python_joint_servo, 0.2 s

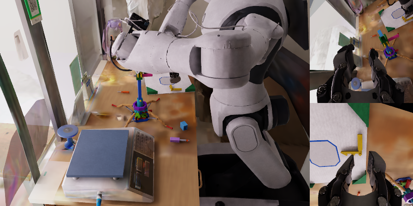R joints 22 -30 -56 -118 -155 -33 -45, 222 -272 70, -23 5 -97, -19 98 10, 30. L joints -30 -26 29 -111 42 -29 13, 420 77 402, 22 -89 -40, -86 1 -50, 29. Camera 245 1013 825, 6 -81 -58, -100 -7 0
right.servo_j([0.390, -0.524, -0.983, -2.066, -2.710, -0.579, -0.780])
right.gripper.move(0.030)
left.servo_j([-0.525, -0.452, 0.511, -1.944, 0.733, -0.503, 0.233])
left.gripper.move(0.029)

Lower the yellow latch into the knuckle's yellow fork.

right.servo_j([0.398, -0.530, -0.991, -2.066, -2.708, -0.578, -0.776])
right.gripper.move(0.031)
left.gripper.move(0.027)
